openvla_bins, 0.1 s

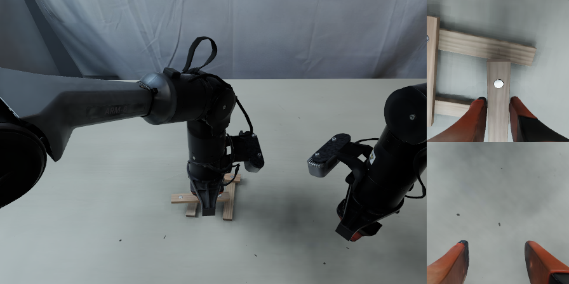R 227 123 454, 2 71 70, 74 -48 47, 43. L -12 98 539, -2 71 70, 7 70 -71, 16. Camera 497, -1 -70 -71

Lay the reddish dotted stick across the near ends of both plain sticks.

128 128 128 128 128 128 111 130 131 128 128 135 134 0
